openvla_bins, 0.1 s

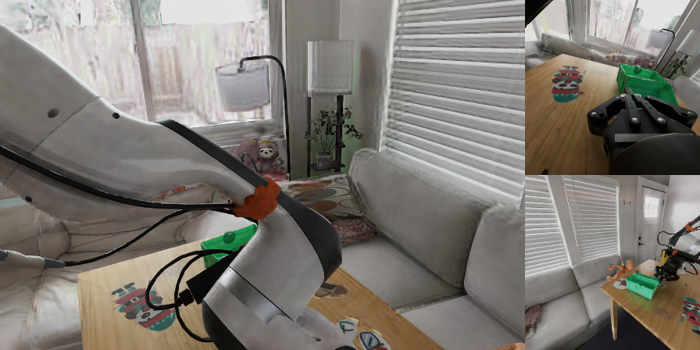R -61 195 684, -40 -3 92, 84 -42 35, 3. Camera 467, -3 -93 -36

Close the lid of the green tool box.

128 127 128 128 129 129 0
